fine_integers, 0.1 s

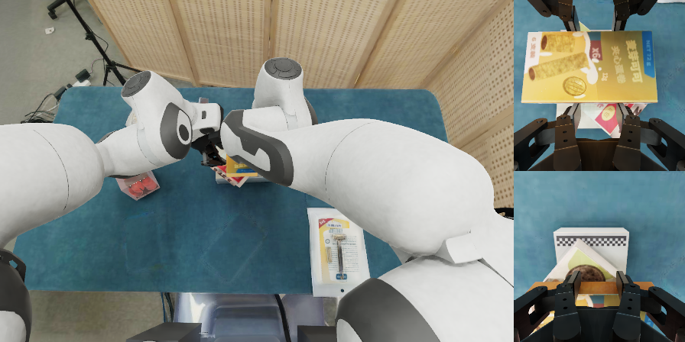R 572 -27 125, -4 12 -99, -100 -7 3, 42. L 562 82 128, 0 -38 -93, -100 -6 2, 43. Camera 223 -28 847, 37 1 -93, 2 -100 0
57249,-2725,12518,-22416,21035,1758,4202,56234,8237,12811,20682,-19440,3846,4251

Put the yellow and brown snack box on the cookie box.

57004,-594,12645,-21907,20689,1957,4193,56292,5760,12561,20563,-19572,3981,4243
